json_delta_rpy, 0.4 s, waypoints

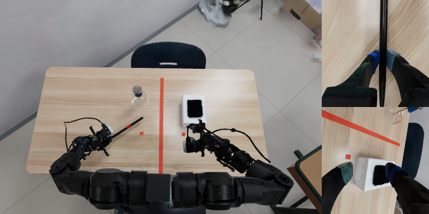R 246 -121 193, 50 53 -69, 74 15 65, 49. L 252 253 40, 36 -45 -81, -81 -59 -3, 11. Camera -30 11 1179, 37 -1 -93, 2 -100 1

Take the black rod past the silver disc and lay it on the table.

{"right": {"position": {"x": 0.0, "y": 0.2, "z": -0.1}, "rotation": {"roll": -0.1, "pitch": 0.1, "yaw": 0.2}, "grip": 0.54}, "left": {"position": {"x": -7.6, "y": -0.9, "z": -16.1}, "rotation": {"roll": -0.8, "pitch": 1.6, "yaw": 0.0}, "grip": 0.00}}
